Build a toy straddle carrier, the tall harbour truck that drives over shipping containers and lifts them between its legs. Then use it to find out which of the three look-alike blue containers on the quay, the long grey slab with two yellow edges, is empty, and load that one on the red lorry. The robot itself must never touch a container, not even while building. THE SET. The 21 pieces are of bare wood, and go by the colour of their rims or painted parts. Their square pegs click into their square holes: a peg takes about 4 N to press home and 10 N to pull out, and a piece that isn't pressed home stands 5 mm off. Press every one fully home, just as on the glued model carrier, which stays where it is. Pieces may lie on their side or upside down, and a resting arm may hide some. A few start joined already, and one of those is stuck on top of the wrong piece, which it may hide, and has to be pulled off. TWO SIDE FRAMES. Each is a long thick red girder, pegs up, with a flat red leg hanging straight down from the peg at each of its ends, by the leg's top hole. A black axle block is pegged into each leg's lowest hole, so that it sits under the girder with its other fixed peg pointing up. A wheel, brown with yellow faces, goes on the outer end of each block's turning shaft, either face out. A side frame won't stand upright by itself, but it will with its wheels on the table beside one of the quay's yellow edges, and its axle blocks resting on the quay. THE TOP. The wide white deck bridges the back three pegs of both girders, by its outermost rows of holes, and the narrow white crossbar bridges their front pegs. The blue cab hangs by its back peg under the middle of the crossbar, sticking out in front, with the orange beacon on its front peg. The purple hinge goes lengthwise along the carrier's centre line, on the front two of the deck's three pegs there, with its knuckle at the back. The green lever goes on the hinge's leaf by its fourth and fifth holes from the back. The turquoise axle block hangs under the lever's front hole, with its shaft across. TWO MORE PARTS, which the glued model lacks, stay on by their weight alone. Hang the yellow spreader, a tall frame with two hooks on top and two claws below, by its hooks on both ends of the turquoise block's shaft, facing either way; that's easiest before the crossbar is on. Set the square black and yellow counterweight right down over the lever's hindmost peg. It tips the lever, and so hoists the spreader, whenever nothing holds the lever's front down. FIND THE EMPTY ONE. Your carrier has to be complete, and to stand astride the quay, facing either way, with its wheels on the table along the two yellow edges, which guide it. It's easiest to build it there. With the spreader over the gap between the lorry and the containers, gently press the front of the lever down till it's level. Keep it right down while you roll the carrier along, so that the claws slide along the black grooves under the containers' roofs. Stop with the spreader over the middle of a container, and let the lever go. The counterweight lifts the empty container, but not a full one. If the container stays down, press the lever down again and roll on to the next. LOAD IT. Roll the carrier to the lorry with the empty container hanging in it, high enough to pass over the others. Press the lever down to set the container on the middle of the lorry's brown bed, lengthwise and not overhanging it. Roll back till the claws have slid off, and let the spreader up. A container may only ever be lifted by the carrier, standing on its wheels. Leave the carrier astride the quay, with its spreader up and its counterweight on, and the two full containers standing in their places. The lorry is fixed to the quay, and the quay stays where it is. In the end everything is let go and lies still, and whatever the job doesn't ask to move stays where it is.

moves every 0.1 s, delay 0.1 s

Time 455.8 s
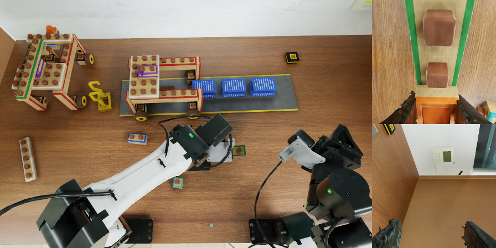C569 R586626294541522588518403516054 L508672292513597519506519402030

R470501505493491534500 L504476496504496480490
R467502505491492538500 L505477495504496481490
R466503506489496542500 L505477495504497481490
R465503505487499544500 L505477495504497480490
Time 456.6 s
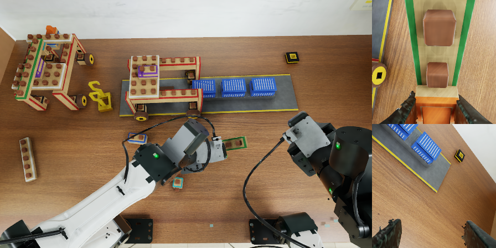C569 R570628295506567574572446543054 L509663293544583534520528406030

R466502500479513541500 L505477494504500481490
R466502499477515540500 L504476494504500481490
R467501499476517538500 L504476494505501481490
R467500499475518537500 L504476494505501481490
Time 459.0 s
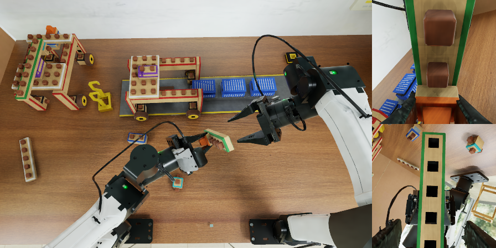C569 R527634297419558486542539418054 L513642294586517549540540417030

R493499495496501503500 L501496497
R494499495497500503500 L500496498
R494500494498499502500 L500498499
R494500494498499502500
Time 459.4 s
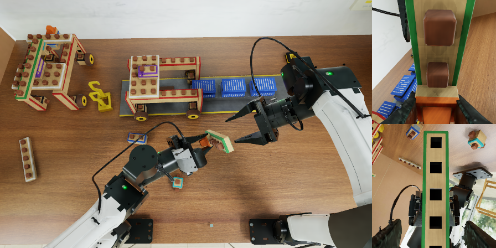C569 R527633297419557487540538416054 L513641293586516548539539417030

R494500494
R494500494
R496500495
R498501496
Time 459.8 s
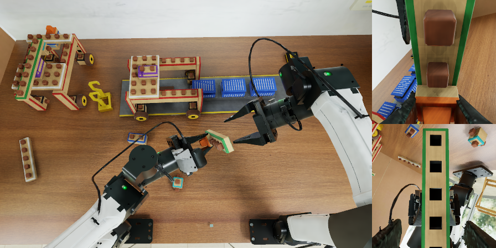C569 R526633296418556485540537416054 L513641293586515548539539417030

R499500497
hold
hold
hold
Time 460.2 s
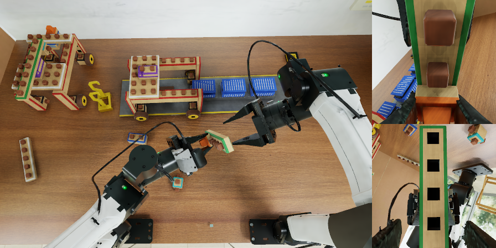C569 R526634296418555484540536416054 L513641293586516548539539417030

hold
hold
hold
hold
hold
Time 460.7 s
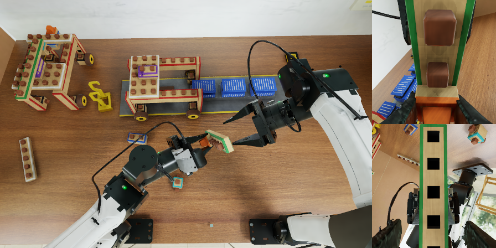C569 R526633296418555485540537416054 L513641293586516548539539417030

R501503501501500501500
R501505502502501501500
R501506502502501502500
R501505502
R497505500
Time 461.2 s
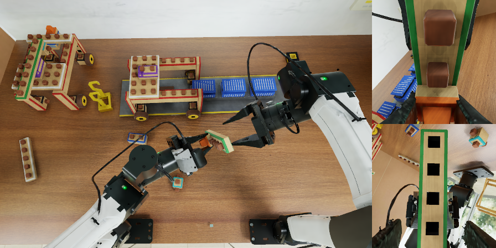C569 R525635296417554486540539417054 L513641293586516548539539417030

R492506499
R488506497499500501500
R486507496
R486508497497501500500
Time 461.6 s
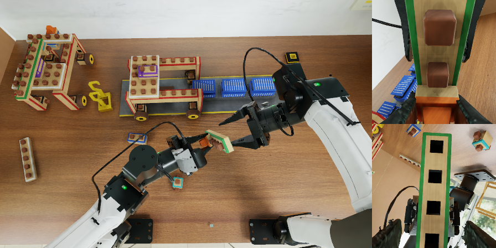C569 R523638296417554487540542418054 L513641293586516548539539417030

R486508497496501500500
R488507497496502500500
R490507498496502500500
R494504498496502499500
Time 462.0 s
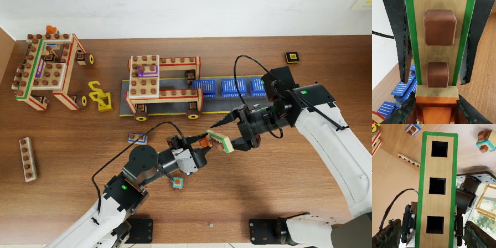C569 R518641296416553487540542419054 L513641293586516548539539417030

R498501499497501499500
hold
hold
hold
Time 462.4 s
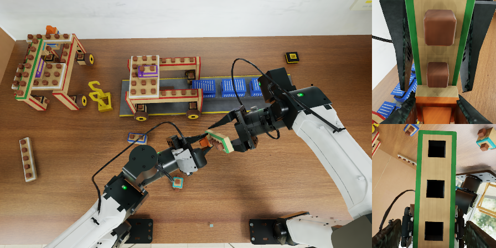C569 R517641295416553486539540417054 L513641293586516548539539417030

hold
R500500501499501500460
R500500501499501500460
R500500501500501500468
R500500501500500500470
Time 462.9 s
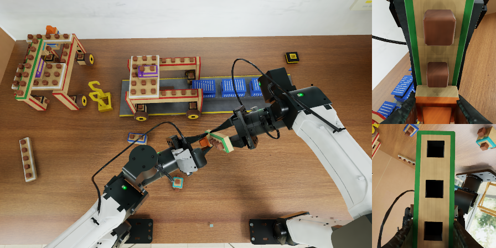C569 R517641295416553486539539417031 L513641293586516548539539417030

R500500501501500500470
R500500501501500500470
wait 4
R506503504501502497490 L498503501499499500490
R511505508502504495490 L495507502499498501490
R516508511503505493490 L493510502498497502490
R521511514504506490490 L490513503497496503490
R525512518505507489490 L488516503496495503490
R529514522506508487490 L486520503495494504490
R532515524506509486490 L485521503495494504490
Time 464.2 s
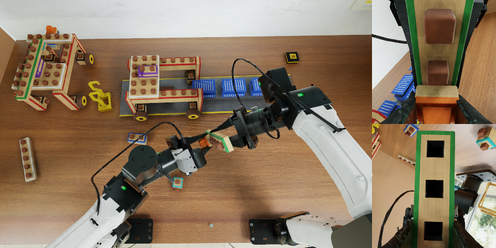C569 R521643298419558491537539415031 L511643293585519550540538417030

R521509515505504490490 L489514503498496503490
R513503510504501494490 L490512502498497502490
R510499508503500497490 L492512501498498502490
R507498507 L493511499498498502490
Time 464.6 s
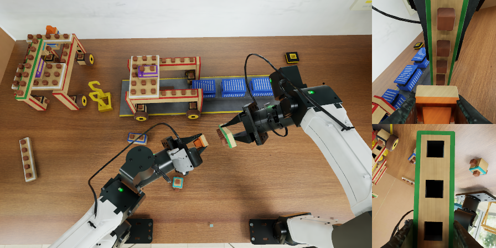C569 R525646301423564496537539416031 L509644294583519552542538418030

R506498506 L494510499498499502490
R499495499499498503490 L497504498500500501490
R491492494497496506490 L500499497501502499490
R485488490496494510490 L503496495502504499490
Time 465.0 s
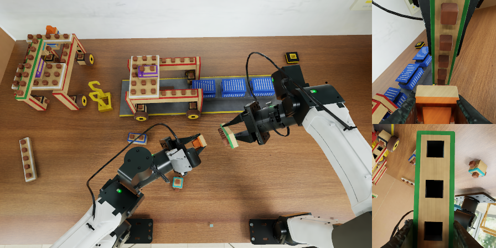C569 R526645300423564496537539416031 L509644294583519552543539418030

R481485488495493512490 L506493494502505498490
R481486490496493511490 L506493495502505498490
R485489493497495509490 L505492496502504498490
R490492498498497507490 L504494497501503499490
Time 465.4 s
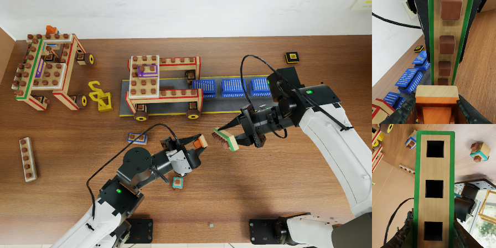C569 R521642297418557489538539416031 L509642293585517550541539418030

R494494499498498505490 L503495498
R496496499498498503490 L503495498
R496497500498498503490 L503495498
R496498501498498502490 L503495498
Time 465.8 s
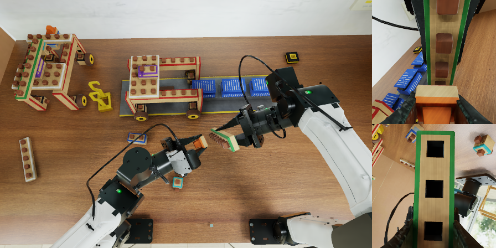C569 R521641296417555489538540416031 L509642293585517550541539418030

R496498501498498502490 L503495498
R497498501 L503495499
R498497501 L503495499
R499498501 L502497499
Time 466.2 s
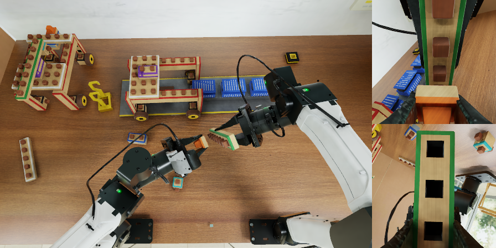C569 R520641297417554487538539416031 L510642292585516549540539417030

hold
hold
hold
hold
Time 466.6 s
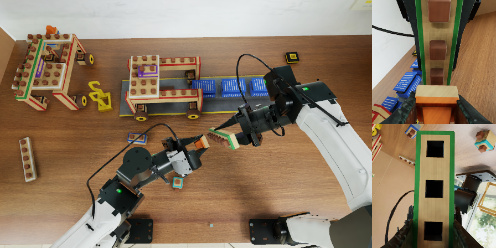C569 R520641297416553486539539417031 L510641292586516549540540417030

hold
L492499504500496505490
L485499508500493510490
L474502512501489516490
L467505517502486520490
L459516522499484526490
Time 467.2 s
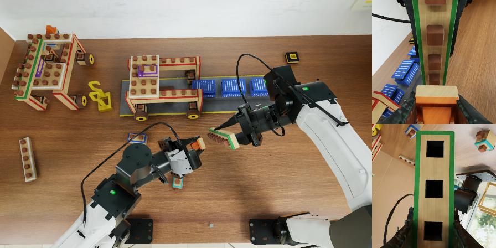C569 R520641297416553486539539417031 L506643292581530550537540416030

L456522525498484531490
L451524527497486535490
L448525527496488538490
L446525526494491540490
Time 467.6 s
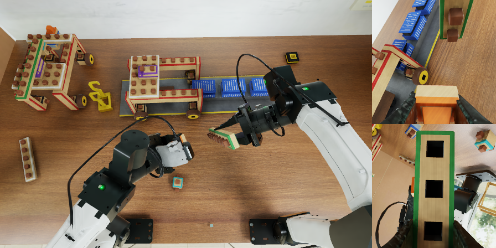C569 R520641297416553486539539417031 L493650296559559555534544417030

L445526525492494541490
L444525524489498540490
L443527522486501540490
L446526519484504537490
